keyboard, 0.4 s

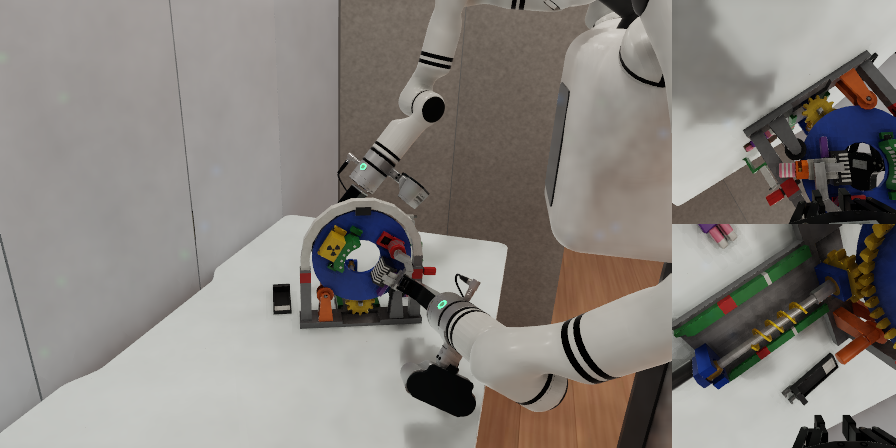R -39 406 919, -62 77 -16, -32 -44 -84, 21. L 122 394 739, -19 21 96, -86 -51 -6, 20. Camera 515, 0 37 93, 100 0 0

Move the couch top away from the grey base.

R> a18 f10 s2 i11 q10 j6 x1 L> x1
